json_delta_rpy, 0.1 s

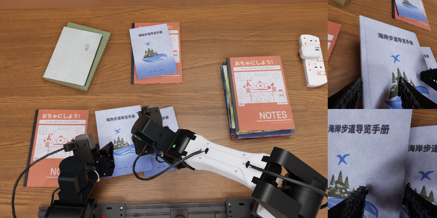R 221 97 72, 31 45 -84, 28 -88 -38, 41. L 192 207 94, 78 -21 -59, 2 -93 36, 41. Camera 32 35 897, 32 -1 -95, -3 -100 0

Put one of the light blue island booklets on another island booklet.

{"right": {"position": {"x": 0.5, "y": -6.0, "z": 0.1}, "rotation": {"roll": 0.1, "pitch": -0.1, "yaw": 0.0}, "grip": 0.45}, "left": {"position": {"x": 0.9, "y": -5.9, "z": 0.7}, "rotation": {"roll": 0.1, "pitch": 0.3, "yaw": 0.6}}}
